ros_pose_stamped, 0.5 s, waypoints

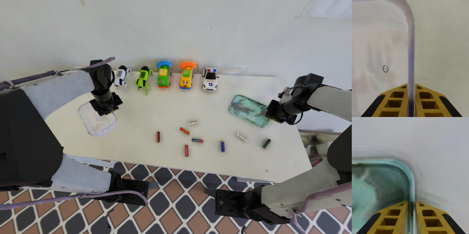R 360 -385 15, 23 -11 -97, -44 -90 0, 7. L 309 343 61, 7 31 -95, 69 -70 -17, 2. Camera 56 4 563, 43 7 -90, 10 -99 -3
right_pose: {position: {x: 0.3598, y: -0.3854, z: 0.0151}, orientation: {x: 0.966, y: -0.225, z: 0.126, w: 0.028}}
right_gripper: {position: 0.0073}
left_pose: {position: {x: 0.3094, y: 0.3430, z: 0.0608}, orientation: {x: -0.917, y: -0.365, z: -0.091, w: 0.130}}
left_gripper: {position: 0.0017}

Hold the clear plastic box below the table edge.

right_pose: {position: {x: 0.3597, y: -0.3855, z: 0.0151}, orientation: {x: 0.966, y: -0.225, z: 0.125, w: 0.028}}
right_gripper: {position: 0.0000}
left_pose: {position: {x: 0.3194, y: 0.3439, z: 0.1008}, orientation: {x: -0.916, y: -0.363, z: -0.121, w: 0.123}}
left_gripper: {position: 0.0000}
